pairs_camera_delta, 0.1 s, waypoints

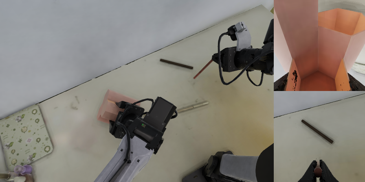R 260 -109 634, -45 -18 88, 89 -20 41, 6. L -68 68 619, -55 -26 79, -37 93 4, 54. Camera 700, 0 -41 -91

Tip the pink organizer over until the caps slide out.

R: position x=+0 y=-1 z=+0 rotation rx=+0.0 ry=+0.1 rz=+0.1 grip=-6 | L: position x=+7 y=+1 z=-1 rotation rx=+1.2 ry=-3.8 rz=+1.6 grip=-12
